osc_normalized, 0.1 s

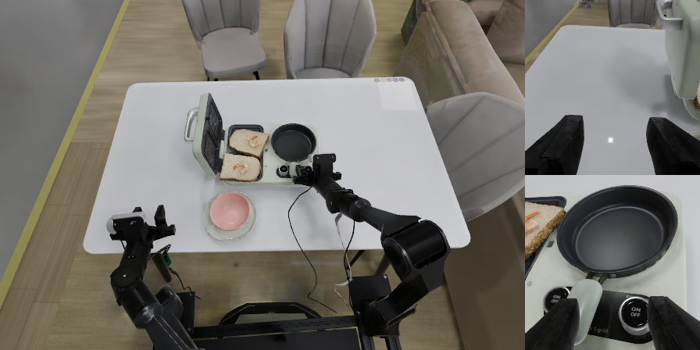R 421 -112 119, 79 29 -54, 21 -96 -20, 46. L 226 334 218, 92 9 -37, 10 -100 -2, 43. Camera -84 15 957, 50 2 -87, 1 -100 -2

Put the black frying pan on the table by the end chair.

[-0.012, 0.056, -0.021, -0.061, -0.064, -0.088, -0.11, 0.000, 0.000, 0.000, 0.000, 0.000, 0.000, -0.02]
